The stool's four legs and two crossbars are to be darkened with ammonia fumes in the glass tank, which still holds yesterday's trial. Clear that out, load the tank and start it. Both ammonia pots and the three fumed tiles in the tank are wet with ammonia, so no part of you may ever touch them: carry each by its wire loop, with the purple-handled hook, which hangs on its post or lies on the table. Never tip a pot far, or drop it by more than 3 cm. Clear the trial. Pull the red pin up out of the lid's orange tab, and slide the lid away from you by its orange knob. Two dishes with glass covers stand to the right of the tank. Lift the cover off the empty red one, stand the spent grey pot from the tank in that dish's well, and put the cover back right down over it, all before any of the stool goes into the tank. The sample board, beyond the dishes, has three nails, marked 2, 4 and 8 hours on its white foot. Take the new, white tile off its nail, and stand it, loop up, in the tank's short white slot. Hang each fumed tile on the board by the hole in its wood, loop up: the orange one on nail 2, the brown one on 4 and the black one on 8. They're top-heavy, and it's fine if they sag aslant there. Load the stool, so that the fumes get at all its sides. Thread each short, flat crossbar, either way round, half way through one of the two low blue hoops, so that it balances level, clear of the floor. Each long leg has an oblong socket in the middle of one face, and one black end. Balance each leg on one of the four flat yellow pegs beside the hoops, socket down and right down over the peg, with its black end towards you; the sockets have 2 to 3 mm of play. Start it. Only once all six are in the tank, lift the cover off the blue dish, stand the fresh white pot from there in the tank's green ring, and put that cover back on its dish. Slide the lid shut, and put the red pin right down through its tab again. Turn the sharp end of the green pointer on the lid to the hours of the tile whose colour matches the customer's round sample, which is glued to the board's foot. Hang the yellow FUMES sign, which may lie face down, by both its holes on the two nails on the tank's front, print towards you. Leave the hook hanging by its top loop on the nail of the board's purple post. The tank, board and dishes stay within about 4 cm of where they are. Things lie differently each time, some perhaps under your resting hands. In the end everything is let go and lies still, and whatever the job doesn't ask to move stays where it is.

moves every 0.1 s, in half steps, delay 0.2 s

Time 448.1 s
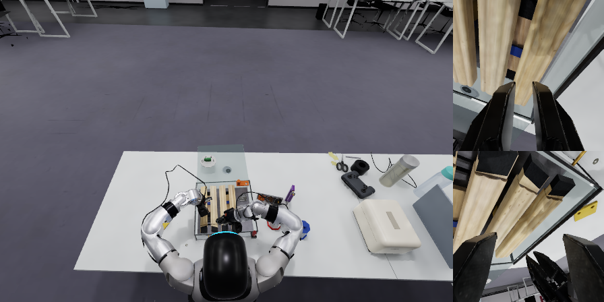C549 R500726339450584520423467445050e566690319 L479734362516594531410527465013e440688315

R501464508487530534500 L503492508479472466500
R502464510487530534500 L503492508479472466500
R504462511487530534500 L501492508480472467500
R505462512487530534500 L502492507480472467500
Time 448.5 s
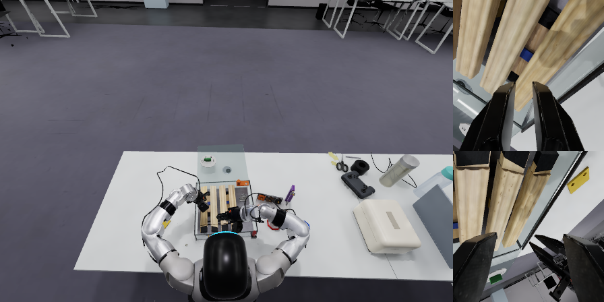C549 R501721340438575524423448463050e572692314 L480733364529592524424538447013e440689315

R510460513487530534500 L502490507480472467500
R510460513487532534500 L503490508479472466500
R513460516487532534500 L503490508480472467500
R514462517487532534500 L503490508480472467500
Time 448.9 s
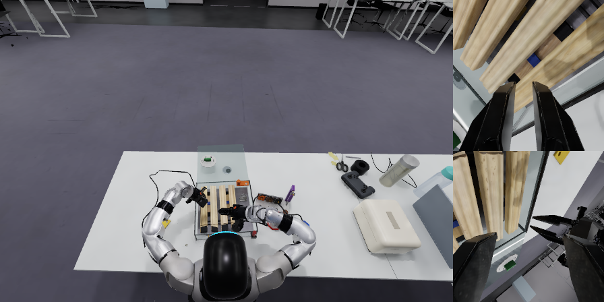C549 R503715343430564531430431482050e576692309 L480731365543588520442544431013e440691315

R517464520487532534500 L501490508480472467500
R517464520487532534500 L501490508479472466500
R522464521487532534500 L503490508480472465500
R523464522488532532500 L503488508482472466500
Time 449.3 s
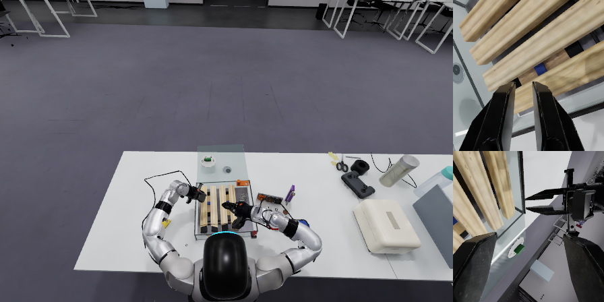C549 R505709346425552541443418501050e580692304 L481730367556581518463544418013e440693314

R526466522487532531500e510506477 L502488510480472467500
R527468521487532531500e510506479 L501488511480472467500
R530468523488532532500 L501488511480472467500
R532468524488532532500 L502488510480472467500
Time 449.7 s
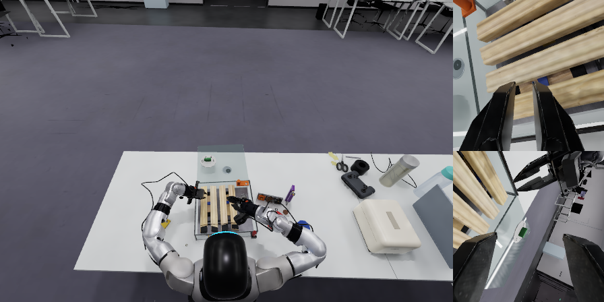C549 R510704350426542552462409518050e582691299 L481728368568571520486539409013e439695314

R535472524487534531500 L501488511480472467500
R539476522487534531500 L501488511480472467500
R540480521487534531500 L502486510482472466500
R541480522487532531500 L502488510482472466500
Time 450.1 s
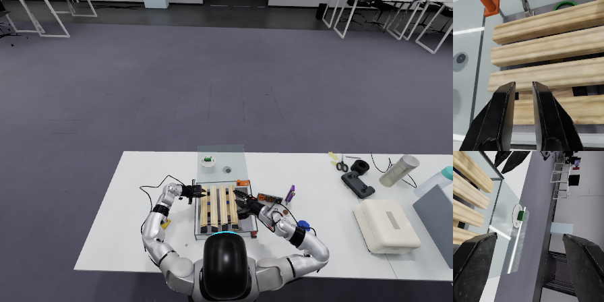C549 R515699354430532564485406531050e583692296 L482726370576560525509528404013e438697313

R543482521487532528500 L502486510482472469500
R547486519487534528500 L502486510482474469500
R550492519487534528500 L502486507482474469500
R553494519485534530500 L503488508480474467500
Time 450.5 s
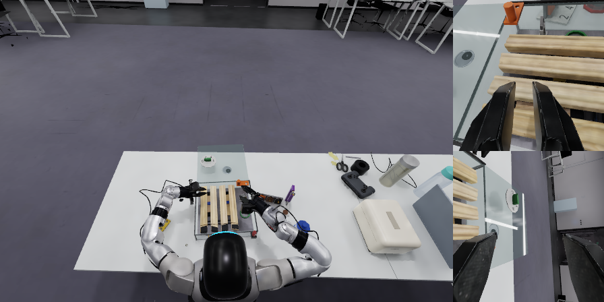C549 R522695357438526574510409540050e584692293 L482724372581548533529514405013e437699311

R552496516485532530500 L503490505487482478500
R554498514485532530500 L502492501493492489500
R558502512487534528500
R560506509487534528500 Le500510497
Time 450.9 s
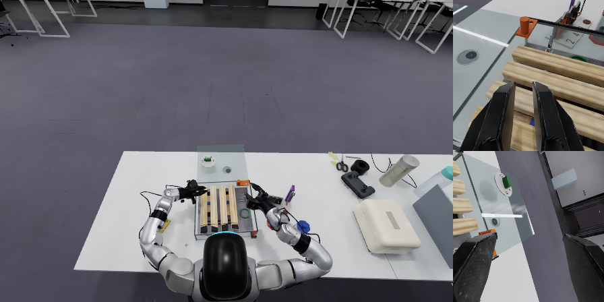C549 R530695360449523583534417544050e585694291 L483723374583539540543500410013e436701309

R564512505484534528500e503512479 Le500510497
R564516502484532528500e502512476
R564520499484532528500
R568520497485532530500
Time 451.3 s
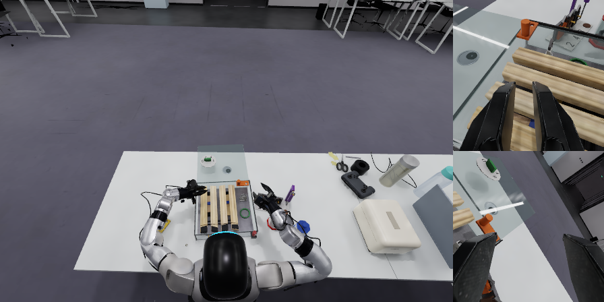C549 R540696361462523590557430542050e585698288 L482722374583538540544499410013e436702309

R570528492484532528500
R573532489484532525500
R572536483482532524500
R575540480481532526500
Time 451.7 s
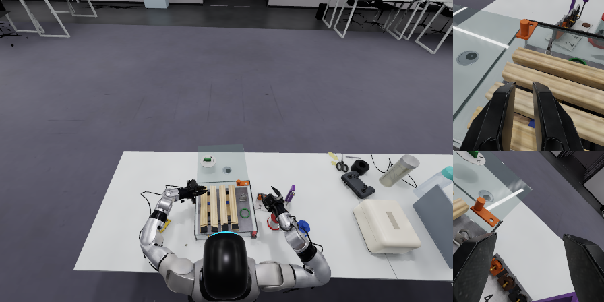C549 R551701360475527593576447536050e585703284 L483722374583538540544499410013e436702309

R550528485487522515500
R548530481488520514500
R553540475486520517500e495508459
R550538475486518517500e497506461
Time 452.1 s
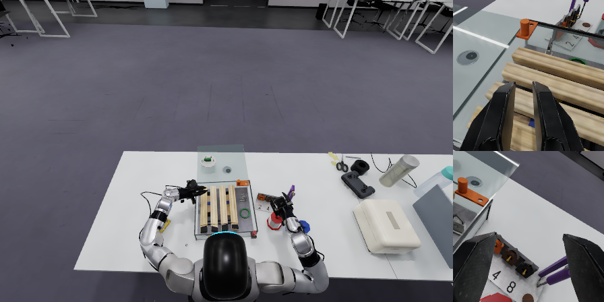C549 R562707357486533593588462527050e584707279 L482722374583538540544499410013e436702309

R548532475487518515500
R549536468486518517500
R550544466484518515500
R551542462485518514500
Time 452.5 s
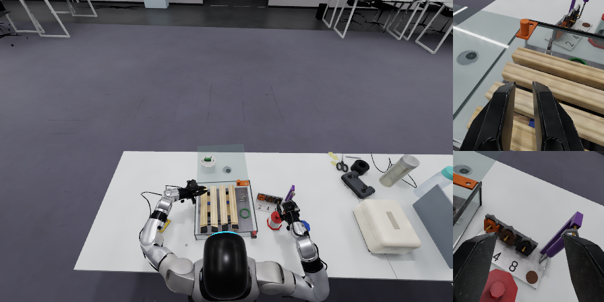C549 R571713353493539592595474519050e582709273 L483722374583538540544499410013e436702309

R554542459483520514500
R556542456482520511500
R553542453481520513500
R551542449481520513500
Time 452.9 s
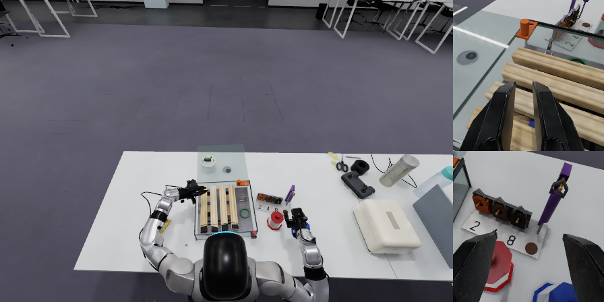C549 R580720346499547588599486509050e580711266 L483722374583538540544499410013e436702309

R550538451482518511500
R536528465486512507500
R532520469489512504500
R529516469489510504500
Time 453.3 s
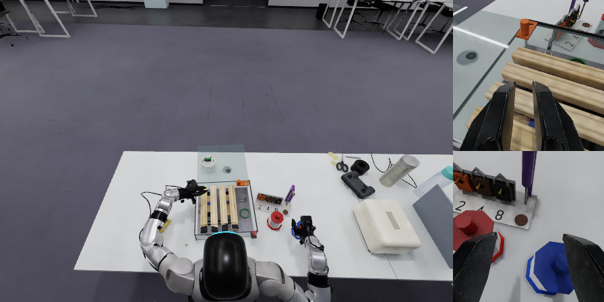C549 R588727339504555583600496499050e579711261 L483722374583538540544499410013e436702309

R527518468488510505500
R522516471489508504500
R518512476490506502500
R515512479492506501500
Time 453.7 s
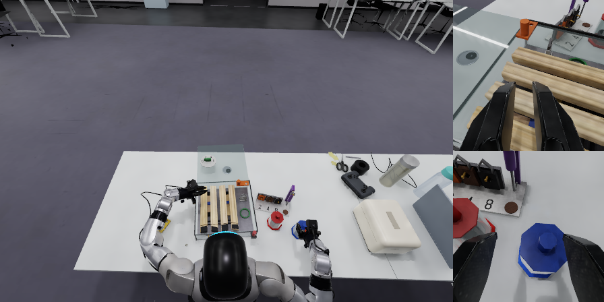C549 R593729334506559580600500492050e578710259 L483722374583538540544499410013e436702309

R514512480492506501500
R511510481492504501500
R513512479492504501500
R511510481492504501500
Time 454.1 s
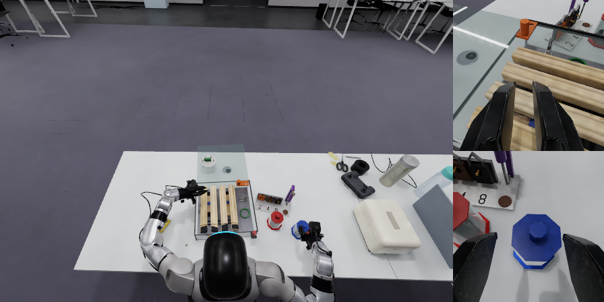C549 R595730332508561579599501489050e578709258 L483722374583538540544499410013e436702309

R508508488493502499500
R503506490494502498500
R502506491
R501506493
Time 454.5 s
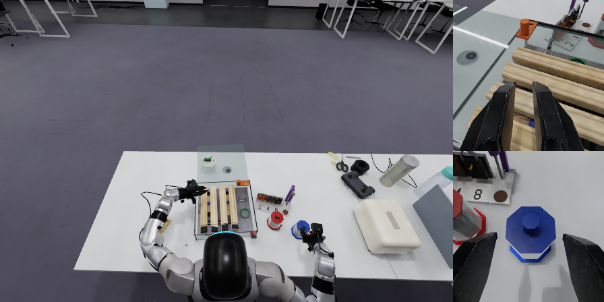C549 R596731330509563577599503487050e578709257 L483722374583538540544499410013e436702309

R501506493
R501502496
hold
hold
